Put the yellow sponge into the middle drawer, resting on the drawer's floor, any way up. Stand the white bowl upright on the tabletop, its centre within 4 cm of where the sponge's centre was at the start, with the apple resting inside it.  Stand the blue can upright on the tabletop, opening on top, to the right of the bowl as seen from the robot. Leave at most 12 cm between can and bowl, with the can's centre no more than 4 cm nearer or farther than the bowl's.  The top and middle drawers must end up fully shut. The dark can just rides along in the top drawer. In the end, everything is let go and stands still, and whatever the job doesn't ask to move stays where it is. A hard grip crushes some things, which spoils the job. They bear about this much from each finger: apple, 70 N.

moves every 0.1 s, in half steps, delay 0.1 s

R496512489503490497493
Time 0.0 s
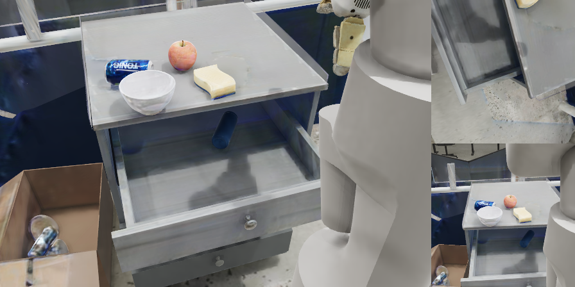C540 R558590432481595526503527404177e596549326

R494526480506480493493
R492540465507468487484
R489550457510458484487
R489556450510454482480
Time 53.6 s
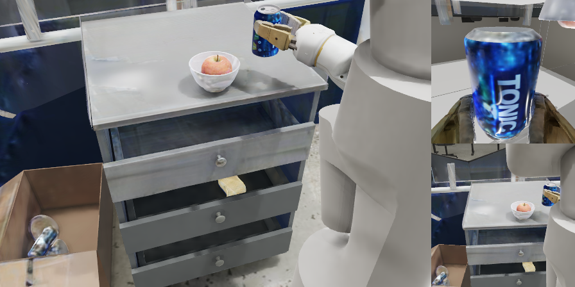C540 R531590472425485564566496575064e632599345

R502560500
R500560500
R500558500e520560513
R498546500e516554510
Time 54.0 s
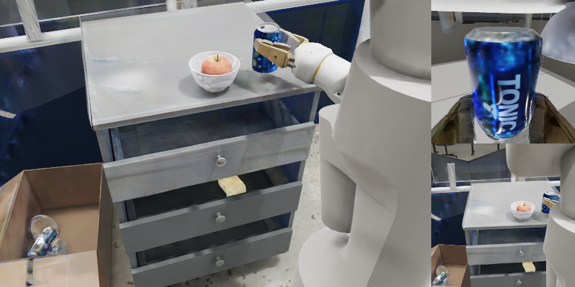C540 R531602472425485565566495575064e635609347

R500536500
R499518498
R499506498
hold
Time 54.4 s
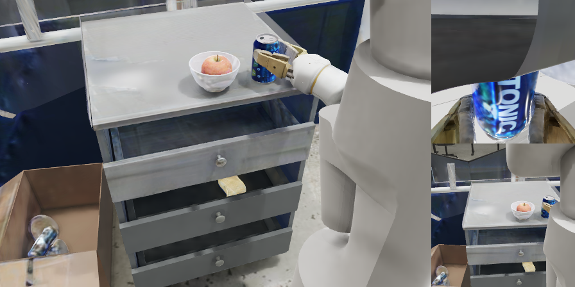C540 R532606472425485565566496575064e637615348

hold
hold
R498500500500500500521
R500500500500500500521
R500500500500500500515
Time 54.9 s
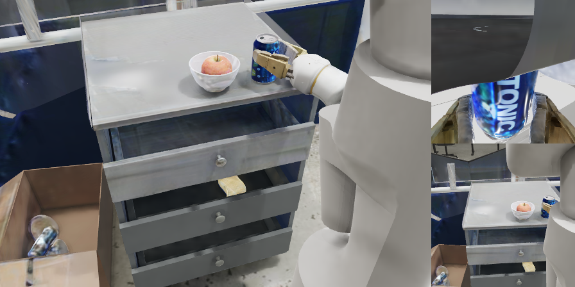C540 R531606472425485565566496575075e637615348

hold
hold
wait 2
R516500485
R531500470
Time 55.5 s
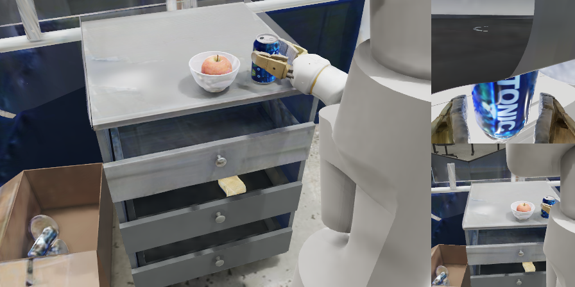C540 R532606472425485564566496575083e638615346

R556502453
R569502440
R565502449e529540427
R550502460e523540444
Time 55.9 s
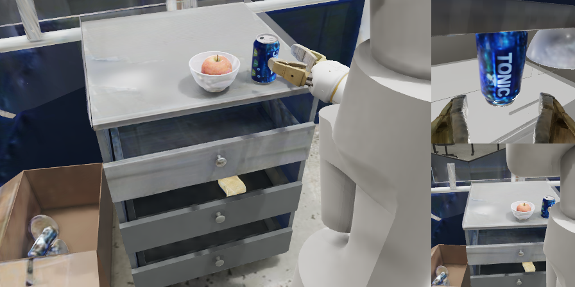C540 R542606462425485564565496575083e642617335

R525502479
R512502494
hold
hold
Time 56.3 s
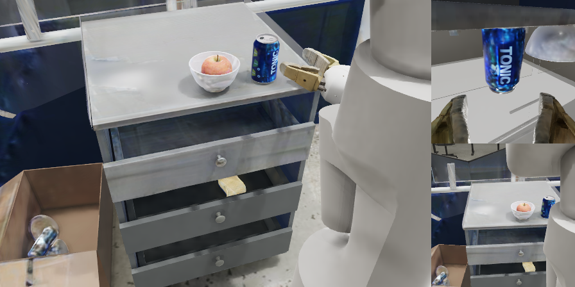C540 R547606458425485565566496575083e645622329

hold
hold
hold
hold
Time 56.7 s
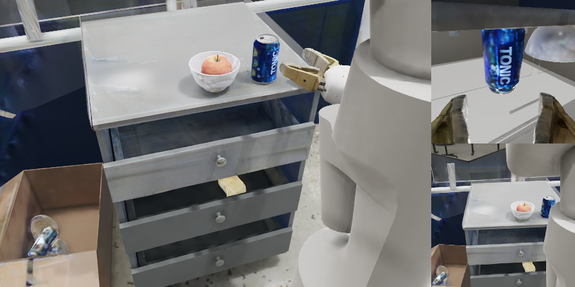C540 R547606458425485565566496575083e645622329

hold
hold
hold
hold
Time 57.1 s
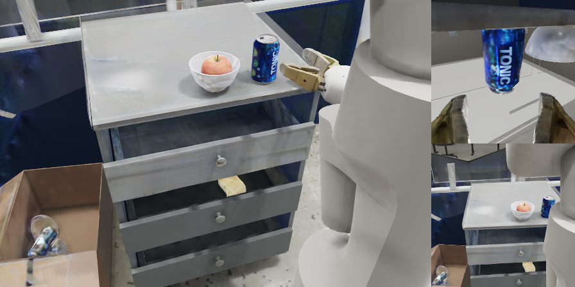C540 R547606458425485565566496575083e645622329

hold
hold
hold
hold
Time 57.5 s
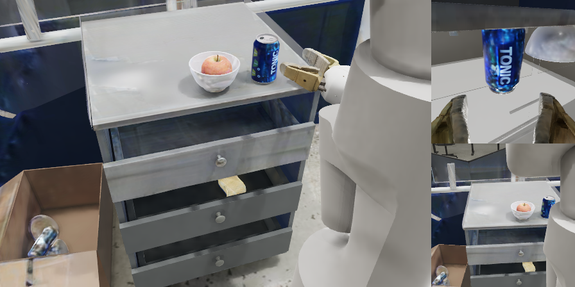C540 R547606458425485565566496575083e645622329

done
